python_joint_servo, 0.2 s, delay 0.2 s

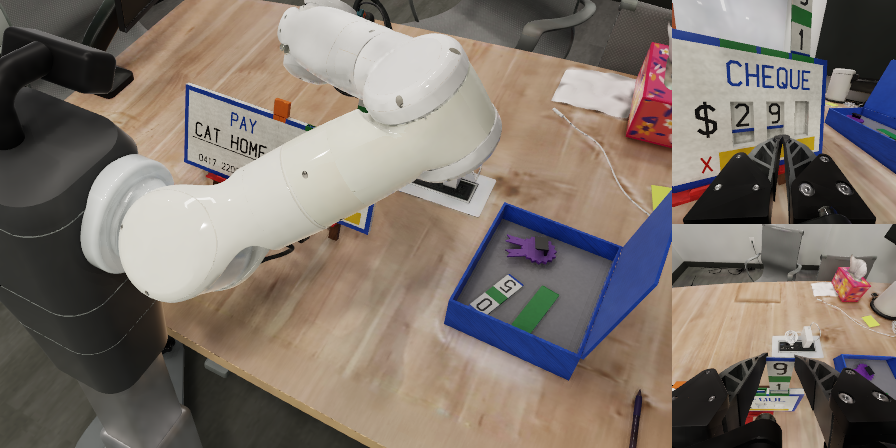R joints -131 45 133 -118 152 11 -50, 499 -169 317, 68 1 -74, 0 -100 -1, 33. L joints 49 -70 10 -102 -51 -15 69, 399 -120 115, 90 -38 -20, -37 -92 11, 0. Camera -346 -552 1009, 59 31 -74, 47 -88 0
right.servo_j([-2.278, 0.778, 2.326, -2.062, 2.645, 0.199, -0.876])
right.gripper.move(0.033)
left.servo_j([0.849, -1.224, 0.177, -1.777, -0.891, -0.256, 1.196])
left.gripper.move(0.000)

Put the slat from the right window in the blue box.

right.servo_j([-2.262, 0.777, 2.331, -2.052, 2.656, 0.219, -0.881])
right.gripper.move(0.000)
left.servo_j([0.850, -1.217, 0.177, -1.781, -0.891, -0.258, 1.191])
